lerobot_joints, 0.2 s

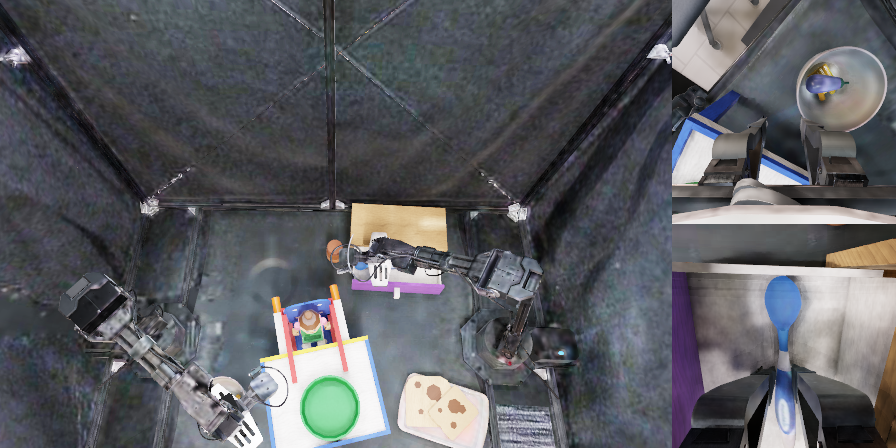R joints -29 14 19 -11 52 -23, 224 -143 34, 16 -1 -99, 99 -1 16, 9. L joints -37 -1 12 2 79 -85, -209 194 176, 1 -2 -100, 70 72 -1, 34. Camera -231 -23 1260, 43 1 -90, 2 -100 0
{"right_j1.pos": -29.1, "right_j2.pos": 14.4, "right_j3.pos": 19.2, "right_j4.pos": -10.7, "right_j5.pos": 51.6, "right_j6.pos": -23.1, "right_grip.pos": 14, "left_j1.pos": -37.2, "left_j2.pos": -1.1, "left_j3.pos": 11.9, "left_j4.pos": 1.9, "left_j5.pos": 78.7, "left_j6.pos": -85.0, "left_grip.pos": 51}

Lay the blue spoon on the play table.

{"right_j1.pos": -29.1, "right_j2.pos": 14.3, "right_j3.pos": 20.0, "right_j4.pos": -10.3, "right_j5.pos": 51.1, "right_j6.pos": -23.2, "right_grip.pos": 0, "left_j1.pos": -38.2, "left_j2.pos": -0.4, "left_j3.pos": 17.0, "left_j4.pos": 1.0, "left_j5.pos": 75.8, "left_j6.pos": -89.4, "left_grip.pos": 52}
